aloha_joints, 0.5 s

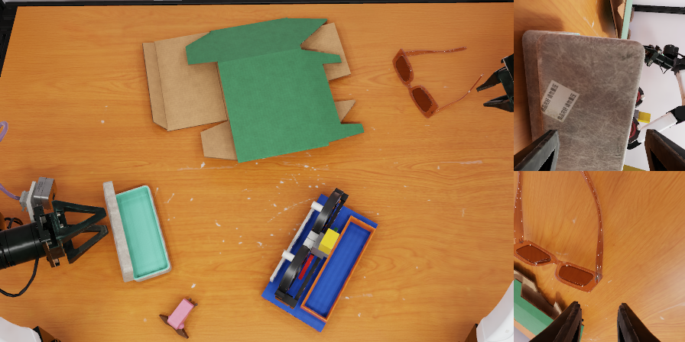R joints -21 130 116 -70 -27 39, 461 -394 95, 24 40 -88, -80 -43 -42, 27. L joints 33 106 41 -61 72 33, 238 267 70, 37 -89 -25, 17 -20 96, 59. Camera -7 -6 850, 40 2 -92, 0 -100 -2
[0.580, 1.848, 0.722, -1.066, 1.265, 0.572, 0.63, -0.365, 2.271, 2.027, -1.230, -0.479, 0.686, 0.28]

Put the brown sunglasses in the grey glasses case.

[0.538, 1.631, 0.774, -0.969, 1.077, 0.284, 0.46, -0.322, 2.338, 2.084, -1.271, -0.461, 0.782, 0.28]
